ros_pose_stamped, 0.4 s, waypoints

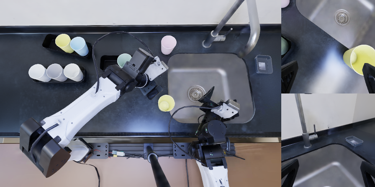R 226 -331 170, 84 -53 -11, -54 -84 -4, 94. L 288 -56 153, 18 -52 -83, -84 -53 15, 93. Camera 91 -3 763, 24 0 -97, 0 -100 -1
right_pose: {position: {x: 0.2261, y: -0.3311, z: 0.1697}, orientation: {x: 0.711, y: -0.220, z: 0.645, w: 0.174}}
right_gripper: {position: 0.0944}
left_pose: {position: {x: 0.2884, y: -0.0563, z: 0.1527}, orientation: {x: 0.848, y: -0.445, z: 0.210, w: 0.197}}
left_gripper: {position: 0.0933}

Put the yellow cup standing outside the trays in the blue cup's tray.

right_pose: {position: {x: 0.2159, y: -0.3463, z: 0.1802}, orientation: {x: 0.688, y: -0.266, z: 0.643, w: 0.205}}
left_pose: {position: {x: 0.2476, y: -0.0953, z: 0.1690}, orientation: {x: 0.860, y: -0.405, z: 0.249, w: 0.186}}
left_gripper: {position: 0.0942}
